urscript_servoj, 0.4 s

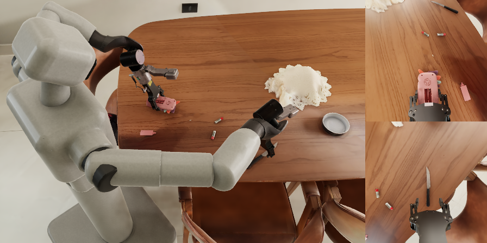R joints 85 39 -104 -56 133 57 -35, 564 -313 87, 18 0 -98, -3 -100 0, 69. L joints -82 54 112 -103 -78 40 -1, 411 147 42, 23 -33 -92, -81 -59 1, 67. Camera -85 -644 1162, 37 46 -81, 78 -62 0
servoj([1.4910, 0.6810, -1.8223, -0.9848, 2.3153, 0.9993, -0.6043]) # right
rq_move(5) # right
servoj([-1.4334, 0.9358, 1.9505, -1.8040, -1.3557, 0.7029, -0.0098]) # left
rq_move(12) # left

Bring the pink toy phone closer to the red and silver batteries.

rq_move(1) # right
servoj([-1.5165, 0.8236, 2.0428, -1.6960, -1.0764, 0.5955, -0.3642]) # left
rq_move(52) # left
